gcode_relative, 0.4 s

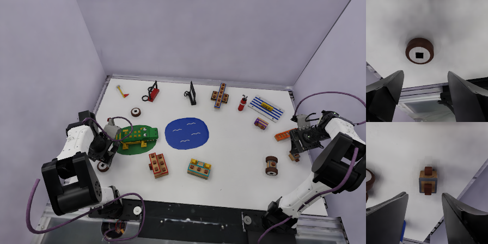R 310 -474 72, 24 10 -97, 36 -93 -1, 51. L 181 401 71, 10 -1 -99, -29 -96 -2, 71. Camera -135 50 882, 56 2 -83, 7 -100 3

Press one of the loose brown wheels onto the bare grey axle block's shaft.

T1 G91 G1 X0.0 Y0.0 Z0.0 A0.0 B0.0 C0.0 S51.7
T2 G91 G1 X-0.9 Y5.7 Z-3.1 A0.1 B-0.1 C0.0 S71.8
